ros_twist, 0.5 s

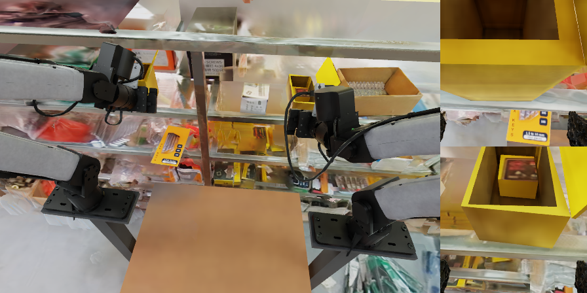R 286 -210 386, 86 8 -51, 8 -100 -3, 94. L 287 273 390, 69 6 -72, 7 -100 -1, 91. Camera -245 -33 851, 65 8 -76, 13 -99 0

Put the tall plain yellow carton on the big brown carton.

right_twist: {linear: {x: 0.001, y: 0.001, z: 0.000}, angular: {x: 0.00, y: -0.01, z: 0.00}}
right_gripper: {position: 0.094}
left_twist: {linear: {x: -0.001, y: 0.000, z: 0.000}, angular: {x: 0.00, y: 0.00, z: 0.00}}
left_gripper: {position: 0.092}
